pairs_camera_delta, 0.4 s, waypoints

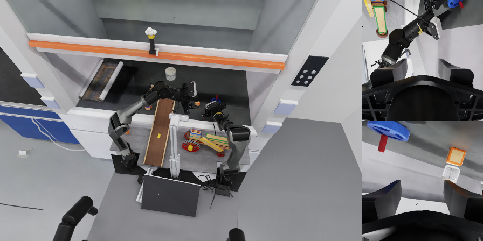R 195 -103 1327, -23 -57 79, -91 42 4, 58. L 76 -97 1036, 73 18 66, -6 -94 33, 55. Camera 1108, 1 -58 -82

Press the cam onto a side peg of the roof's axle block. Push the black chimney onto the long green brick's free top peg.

R: position x=-32 y=-1 z=+11 rotation rx=-5.1 ry=-5.9 rz=+5.0 grip=-1 | L: position x=-13 y=-50 z=-44 rotation rx=+6.1 ry=+3.9 rz=-9.8 grip=+1
